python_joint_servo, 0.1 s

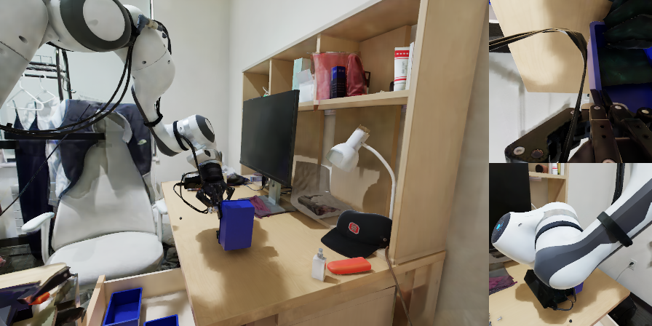R joints 3 29 19 -108 -45 102 147, 541 45 117, -13 -67 -73, 98 -18 -1, 4. Camera 191 -551 390, 58 80 -16, 81 -59 2
arm.servo_j([0.049, 0.507, 0.337, -1.878, -0.787, 1.777, 2.557])
arm.gripper.move(0.004)

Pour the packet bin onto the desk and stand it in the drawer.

arm.servo_j([0.071, 0.507, 0.304, -1.914, -0.860, 1.723, 2.599])
arm.gripper.move(0.000)
